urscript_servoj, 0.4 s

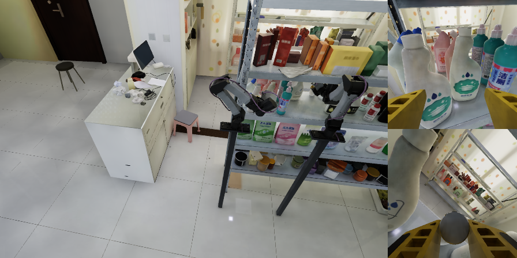R joints -1 89 22 61 -15 -44, 402 -281 160, 97 22 -11, 24 -70 67, 29. L joints -99 48 16 -9 -82 -40, 137 131 177, 96 -26 -9, -26 -97 -2, 72. Camera -1119 448 1031, 72 10 -69, 14 -99 0
servoj([-0.0246, 1.5615, 0.3915, 1.0585, -0.2538, -0.7729]) # right
rq_move(177) # right
servoj([-1.7292, 0.8355, 0.2754, -0.1604, -1.4383, -0.6961]) # left
rq_move(60) # left

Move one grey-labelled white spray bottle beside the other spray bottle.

servoj([-0.0291, 1.5717, 0.3895, 1.0480, -0.2159, -0.7790]) # right
rq_move(205) # right
rq_move(59) # left
